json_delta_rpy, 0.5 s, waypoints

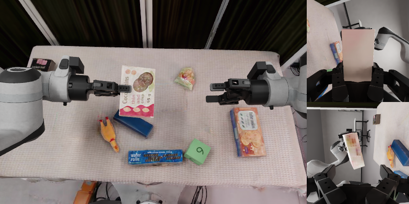R 448 -166 281, -4 99 -11, 2 -11 -99, 85. L 439 88 288, 7 -99 -15, -24 -16 96, 45. Camera 181 -4 868, 36 1 -93, 6 -100 1

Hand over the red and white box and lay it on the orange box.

{"right": {"position": {"x": 15.6, "y": 66.1, "z": -0.5}, "rotation": {"roll": 5.0, "pitch": 1.2, "yaw": 0.0}}, "left": {"position": {"x": 21.8, "y": -20.1, "z": -5.7}, "rotation": {"roll": -6.7, "pitch": 9.7, "yaw": 0.2}}}
